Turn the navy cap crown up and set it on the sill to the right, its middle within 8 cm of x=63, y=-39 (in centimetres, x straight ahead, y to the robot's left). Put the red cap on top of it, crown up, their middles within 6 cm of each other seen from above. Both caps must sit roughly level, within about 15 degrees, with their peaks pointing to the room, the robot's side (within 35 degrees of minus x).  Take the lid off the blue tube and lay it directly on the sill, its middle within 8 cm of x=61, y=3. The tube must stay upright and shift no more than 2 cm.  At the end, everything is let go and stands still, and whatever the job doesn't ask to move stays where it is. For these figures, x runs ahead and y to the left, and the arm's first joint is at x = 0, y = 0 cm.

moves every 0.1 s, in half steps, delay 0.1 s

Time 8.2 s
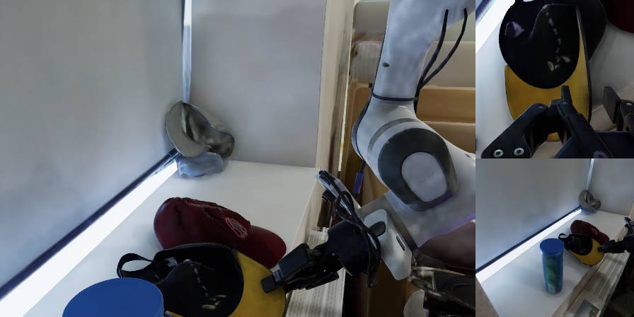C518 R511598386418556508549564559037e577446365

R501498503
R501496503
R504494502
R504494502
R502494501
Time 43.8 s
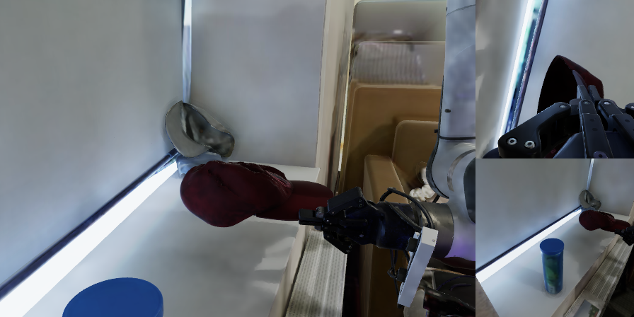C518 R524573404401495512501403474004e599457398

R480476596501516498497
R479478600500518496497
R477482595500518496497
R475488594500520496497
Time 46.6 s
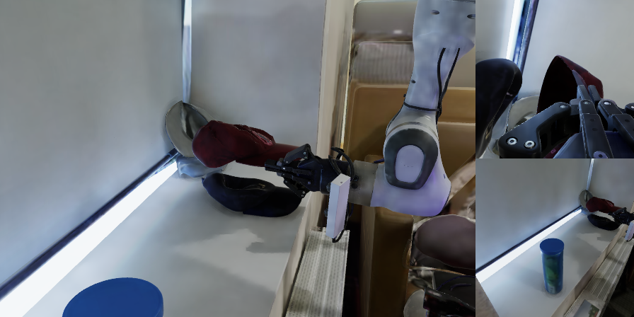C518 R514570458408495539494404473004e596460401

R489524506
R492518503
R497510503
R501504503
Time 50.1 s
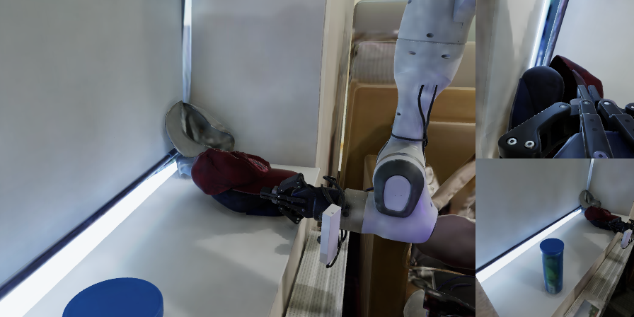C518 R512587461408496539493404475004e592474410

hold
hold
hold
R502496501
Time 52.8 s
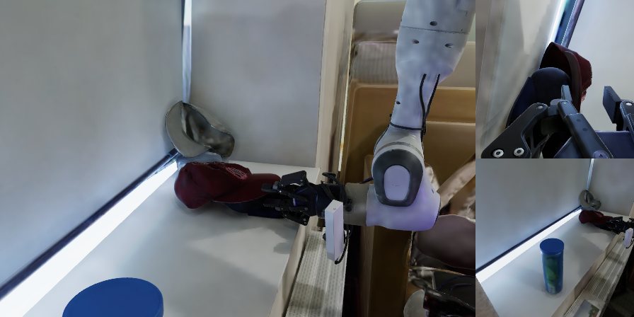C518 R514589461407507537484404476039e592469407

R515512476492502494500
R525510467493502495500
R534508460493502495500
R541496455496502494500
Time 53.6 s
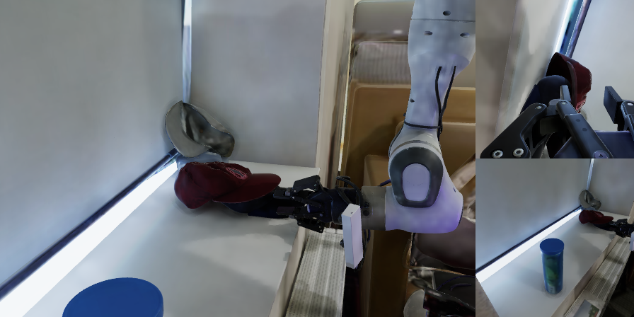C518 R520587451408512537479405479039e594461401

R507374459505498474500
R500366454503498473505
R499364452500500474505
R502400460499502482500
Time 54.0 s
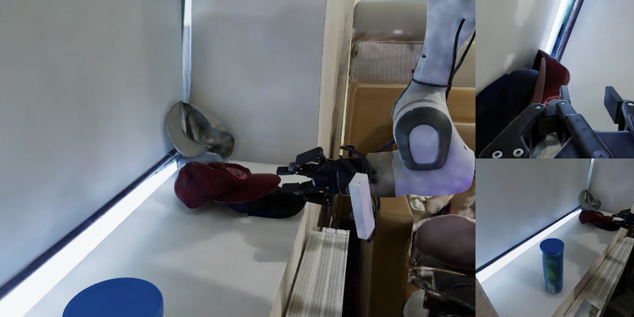C518 R520570447409522535468409473044e598447385

R504438471498504490500
R508474482495506496500
R507500490493506497500
R502510496492506499500
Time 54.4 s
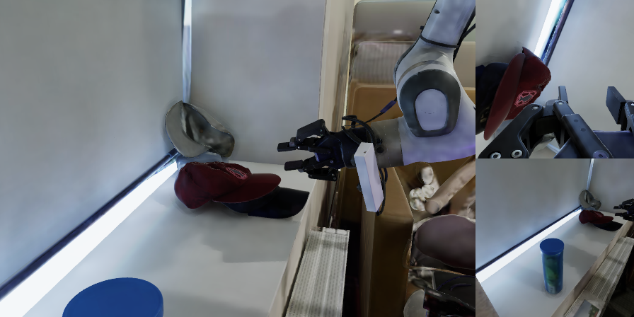C518 R521561444410525534465411471044e602439372

R498508499492506499500
R497504503494506499500
R495502502
R495500502
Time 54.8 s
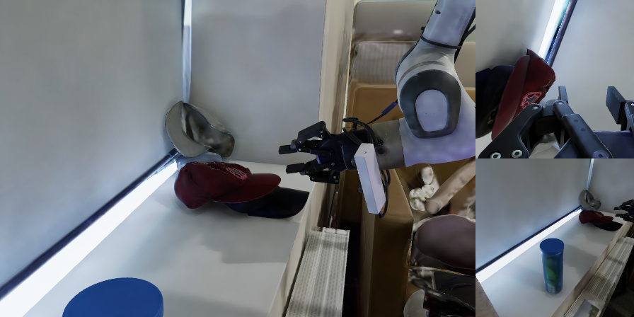C518 R521562444410527536463410475044e602439372

hold
R500498504
R500498504
R500498504
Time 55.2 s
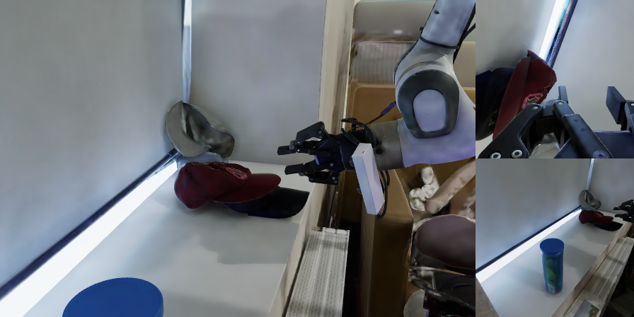C518 R521562443411527536463410476044e601439372

R500498504
R501498503
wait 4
R490524509500498504496
R479550519498496510500
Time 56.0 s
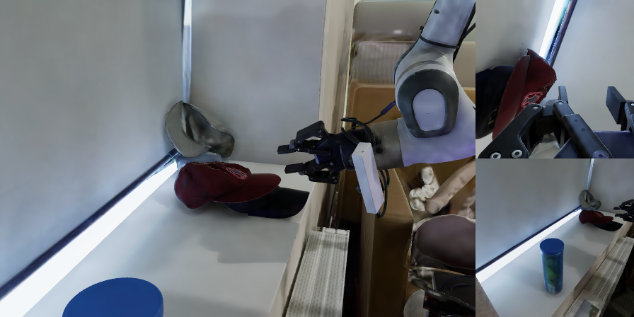C518 R521562444411527536463410476044e601439372

R475556522498494510500
R468580528494492513495
R465594531496492514495
R467584525497490512500
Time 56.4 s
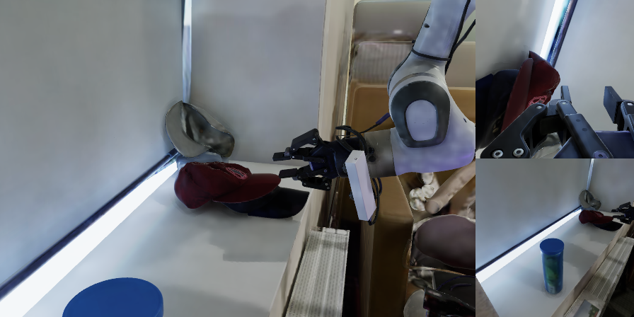C518 R518567447410524535467408478037e598443379

R467590527498490514500
R466592529498488514500
R472578525501490513500
R474580524501490513494
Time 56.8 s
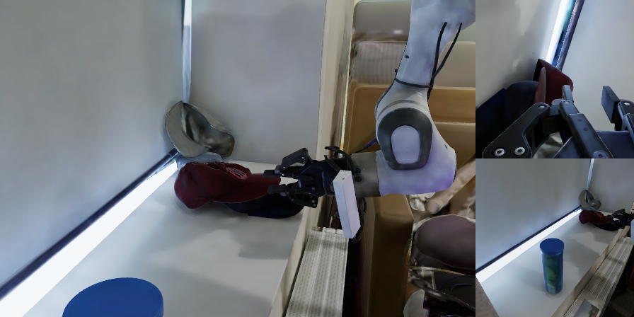C518 R513579451407520532473406481034e593454393

R476580520501490513494
R475566522502492510495
R476554526503494508500
R473536532504494506500
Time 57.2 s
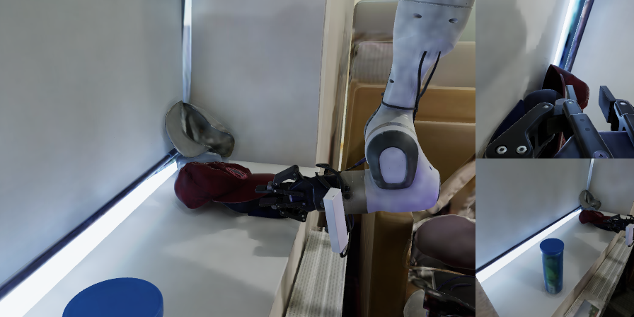C518 R509588455406518531476405482028e589462400

R473522532504494506500
R477516523502494505500
R478516515500494504500
R481518509498494504500
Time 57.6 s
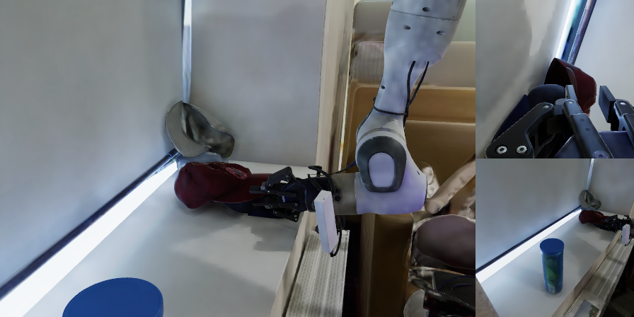C518 R506588461406516531477405479028e588466403

R482520507499494502500
R483522504497494501500e486524512
R483522504497494501500
R485522504497494501500
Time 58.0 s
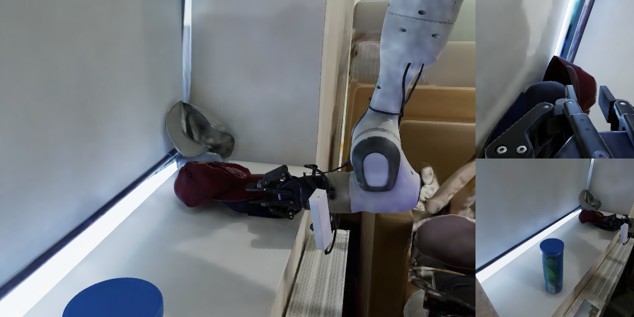C518 R504588463406515531478405479028e587468404

R486522507
R491524505
R495524502
R497524497
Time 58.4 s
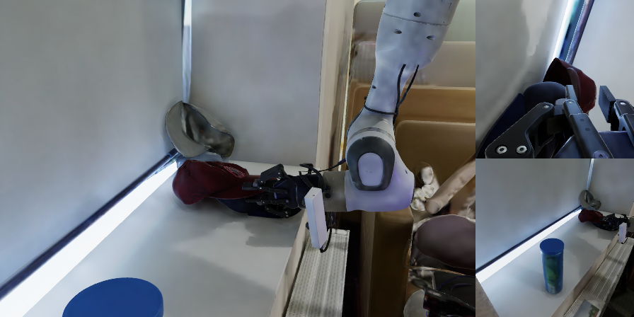C518 R502588465406514530479405479028e586468404

R500522496
R501522494
R501522494
R501520494
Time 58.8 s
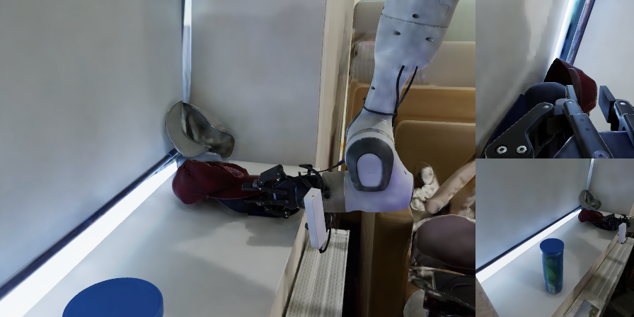C518 R502589465406515530479405479028e586469404

R500514496
R499504497
hold
R498494499
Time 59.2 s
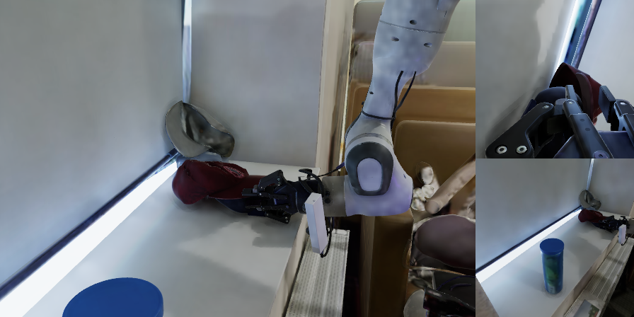C518 R502592464405516528478405480028e585471405

R501492498
R501494498
R501494498
R501496498
R503496499
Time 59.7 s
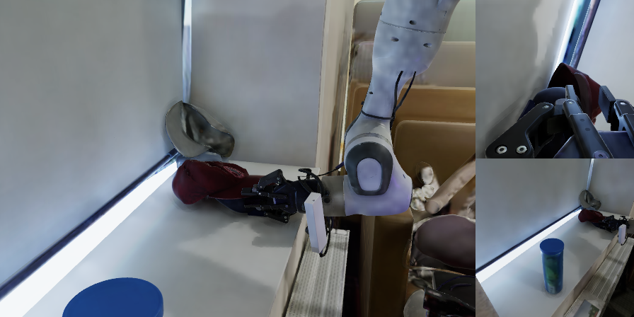C518 R502591464405515528479404479028e585471406

R503498499
R503498497
R503494499500500500488
R500490500501500503488
R499484502502500505480
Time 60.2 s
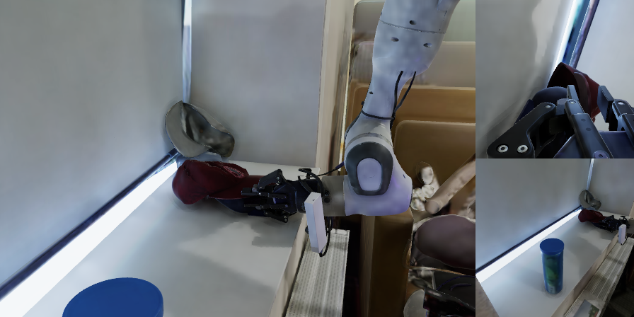C518 R502591464405514528479404479016e585471406

R498478504501500507490
R501480503502500505486
R501484503501502503495
R504486502502502501495
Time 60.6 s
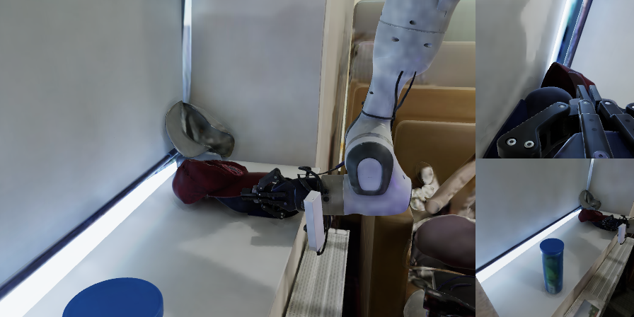C518 R501589464405512528482404479003e585471405

R504484502
R507470499501502503500
R511456494501502507500
R521436487507502520497
R533422479509502530497
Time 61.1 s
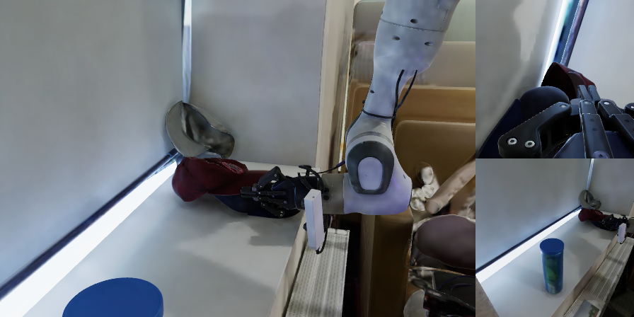C518 R501586464404508528486404478003e586470405

R531438483509502524497
R526462490507502514497
R515476496507502505497
R504482495506502501497
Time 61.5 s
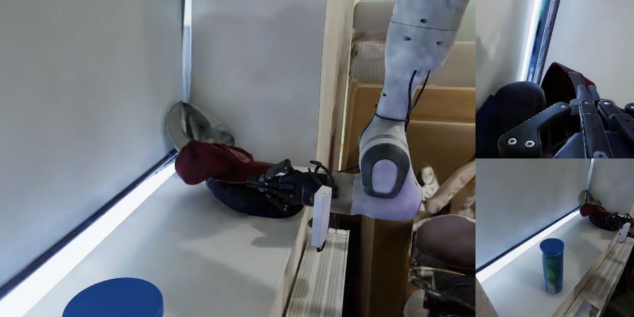C518 R505580462404498528496403477003e589469406

R500484496506502501497
R500484496506502501497
R502486496
R504490500
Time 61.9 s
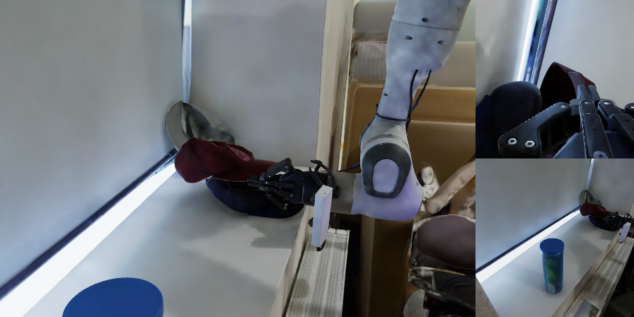C518 R505579462404497528496403476003e589469406

R506494502
R503498503
hold
hold
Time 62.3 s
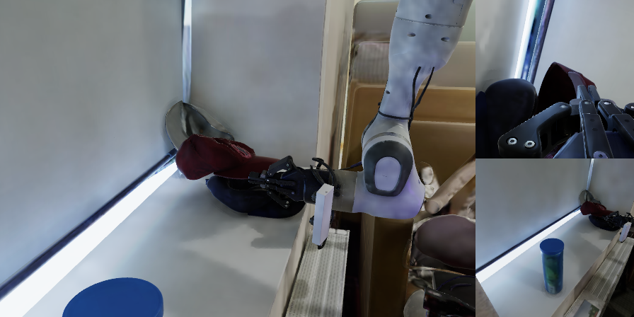C518 R506578462404496529496403474003e591468406

R497504501
R499504502
R499504502
R499504502
R499504502
R499504502
R499504502
R524504500501494503497
R549504497504488506497
R550504495503488508497
R557508494503488508497
R552512490501486507497
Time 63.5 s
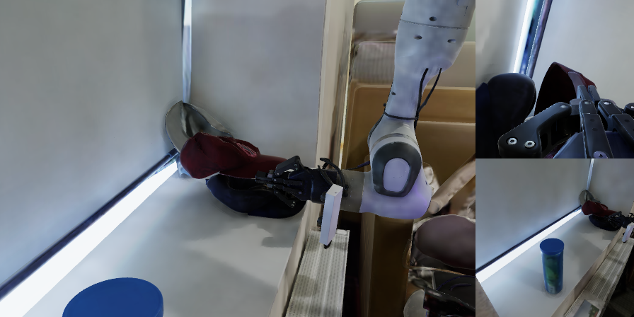C518 R510578462404494526498404473003e592469407

R547512487501486507497
R533510490501488507497
R525510491500488504497
R521510492500488504497
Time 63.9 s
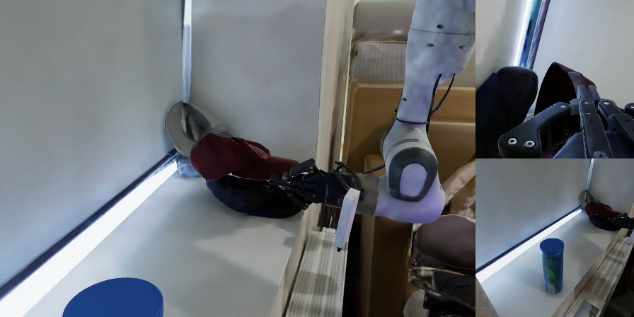C518 R518579461403492523502404472003e595471409

R518510493500488504497
R519510495502490505497
R519510497502490505497
R521512496500490504497
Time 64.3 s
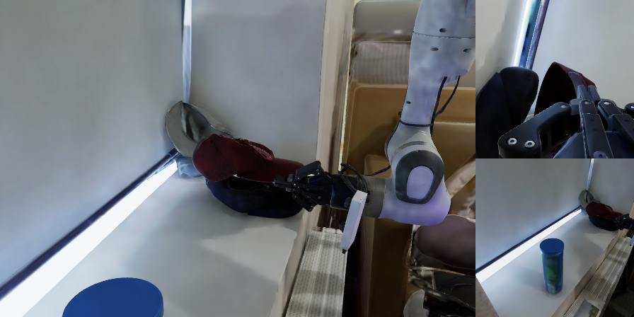C518 R520579460403491521503404472003e596472410

R519512495501490503497
R514510497501492503497
R508508497501492503497
R503506497501492503497
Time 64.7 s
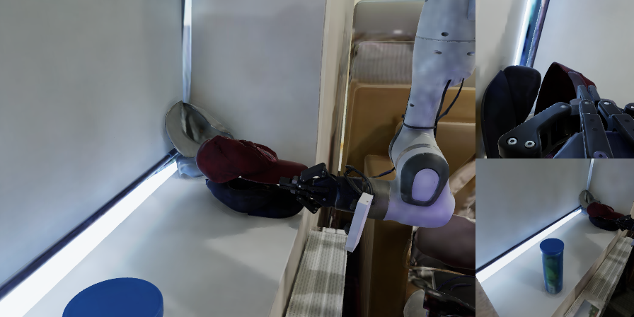C518 R523580460403490520504404472003e597473411

R502504496501492503497
R503504497501492503497
R503504497501492503497
R503506499501494503497
R502506501
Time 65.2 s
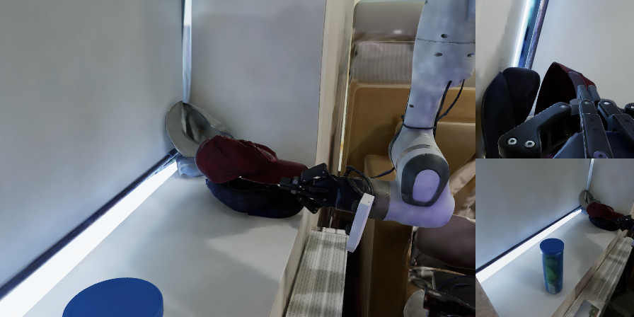C518 R523580459402489518505404471003e597474412

hold
hold
hold
R500496500
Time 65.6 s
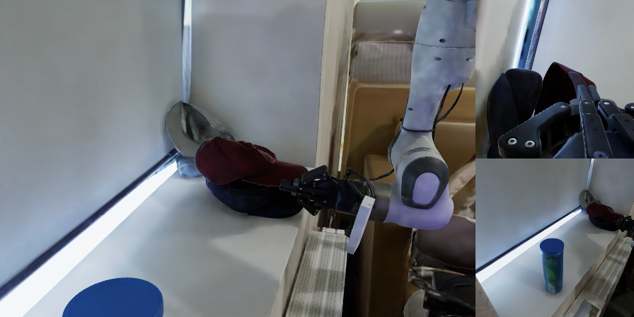C518 R523581460402488516507404471003e597476413

R500496500
R500496500
hold
R498512499498504499497
R496526498497506497497
R496530498497506497497
R496536498497506497497
R495536502499508497497
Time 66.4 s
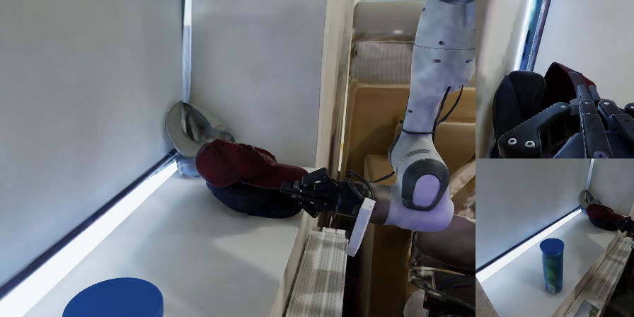C518 R523584459402489517506404473003e597477413

R493536506501508498497
R492528509503508499497
R492526509503508499497
R492526509503508499497
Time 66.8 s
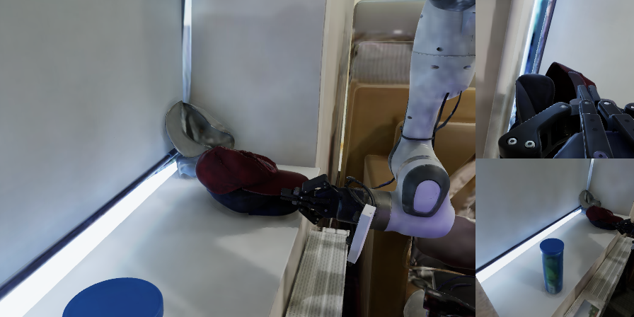C518 R523587458402489517506404474003e597479414

R493524510503508499497
R494526508503508499497
R494526508503508499497
R494522508503508499497
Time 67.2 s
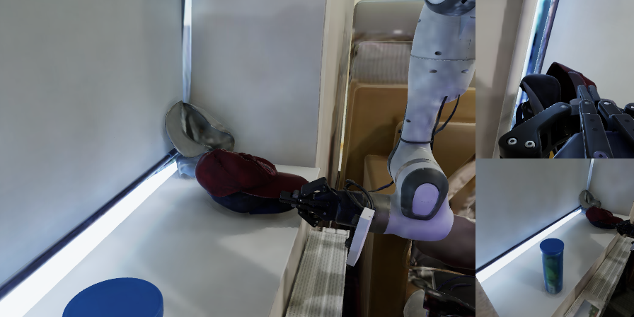C518 R523588458402490517506404474003e596480415

R494520508503508499497
R495516507503506499497
R495514507503506499497
R495514507503506499497
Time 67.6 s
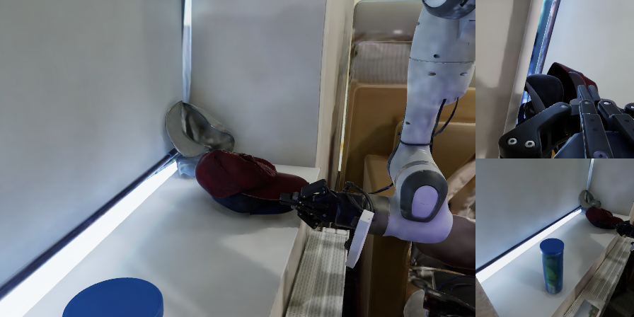C518 R523589458402489517506404473003e596481415

R495514507503506499497
R496512505501506498497
R497510503
R499506502
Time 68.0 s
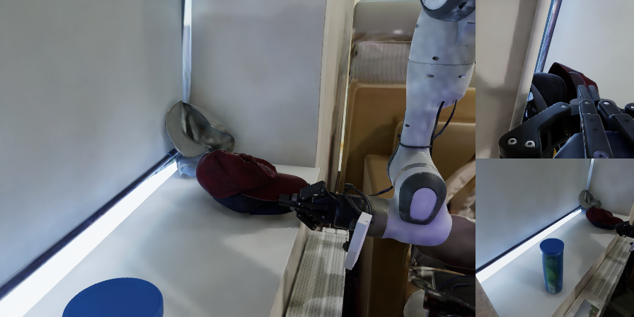C518 R522591459403489519505404472003e596482416

hold
hold
hold
hold
R500500500500500496514
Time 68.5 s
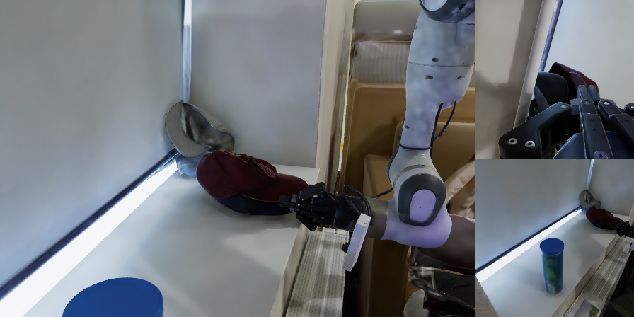C518 R522591459403489520505404472003e596483416

R500500500499500493500
R500500500498500490508
R498494499498500490500
R497490497498498488500
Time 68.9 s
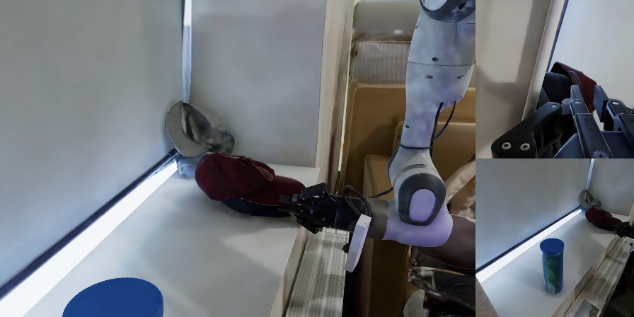C518 R523593460402493521501404473011e596482416

R496490494497498488500
R499490493496500489507
R501490492494500489507
R503490493494500489509
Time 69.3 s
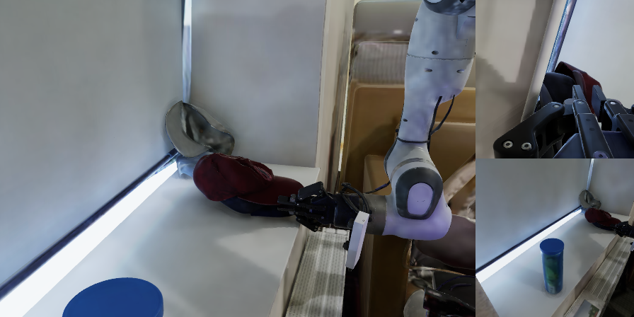C518 R522593460402497520497404472016e595480414

R503490493492500488500
R503490493492500488506
R503490493492500488500
R503490493494500489506
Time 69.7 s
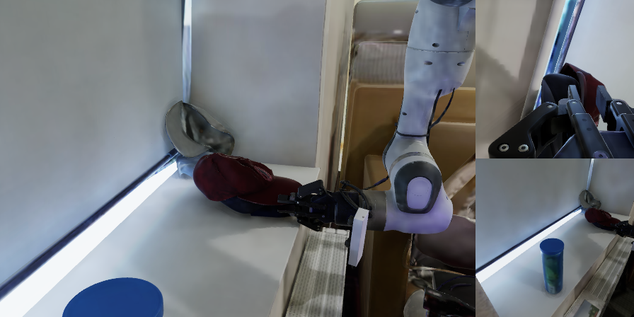C518 R522593460402503520491404473024e594477413

R503490493494500489500
R503490493494500493500
R503488493493500495500
R503490493494500498500
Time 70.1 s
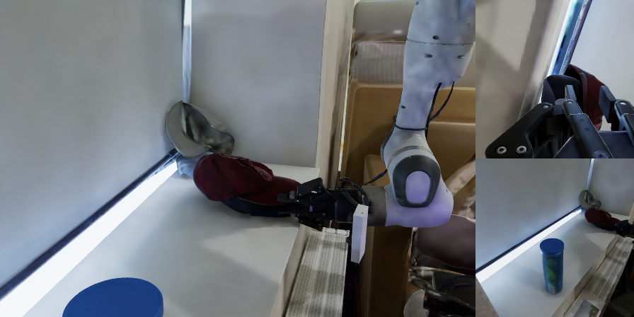C518 R522593460402508520487404474029e594474411

R503490493
R502492494
R502492496
R501496498
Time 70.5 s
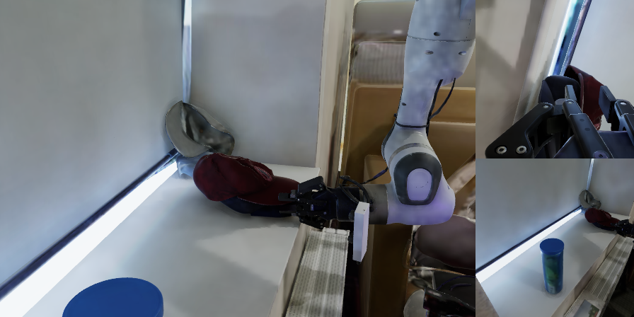C518 R522592459402509520486404476029e593473410

hold
hold
hold
hold
